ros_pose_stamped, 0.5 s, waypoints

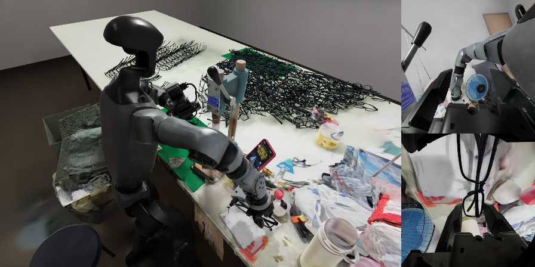R 189 -402 43, 22 -27 -94, 97 17 17, 36. L 107 -107 287, -45 -77 44, -88 30 -38, 71. Camera -157 -570 665, 43 62 -65, 82 -57 0
right_pose: {position: {x: 0.1892, y: -0.4019, z: 0.0429}, orientation: {x: 0.642, y: 0.747, z: -0.032, w: 0.172}}
right_gripper: {position: 0.0361}
left_pose: {position: {x: 0.1073, y: -0.1067, z: 0.2869}, orientation: {x: 0.158, y: -0.503, z: 0.571, w: 0.630}}
left_gripper: {position: 0.0707}

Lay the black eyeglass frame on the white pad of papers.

right_pose: {position: {x: 0.1866, y: -0.4086, z: 0.0453}, orientation: {x: 0.641, y: 0.745, z: -0.040, w: 0.180}}
right_gripper: {position: 0.0004}
left_pose: {position: {x: 0.1071, y: -0.1068, z: 0.2868}, orientation: {x: 0.158, y: -0.503, z: 0.570, w: 0.630}}
left_gripper: {position: 0.0721}
